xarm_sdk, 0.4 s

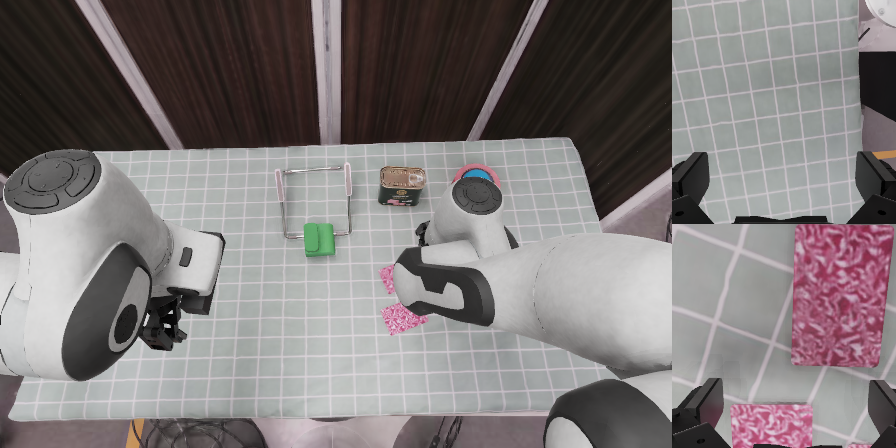R 488 -158 27, -1 0 -100, -90 -44 0, 85. L 319 241 289, -6 0 -100, -100 2 6, 85. Camera 192 9 907, 40 4 -92, 8 -100 -1
right.set_servo_cartesian([488.0, -157.8, 27.4, 179.8, 0.2, -63.7])
right.set_gripper_position(850)
left.set_servo_cartesian([319.1, 240.6, 289.1, 176.6, -0.1, -91.2])
left.set_gripper_position(849)

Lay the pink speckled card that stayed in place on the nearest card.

right.set_servo_cartesian([478.6, -115.8, 29.9, 179.8, 0.0, -64.0])
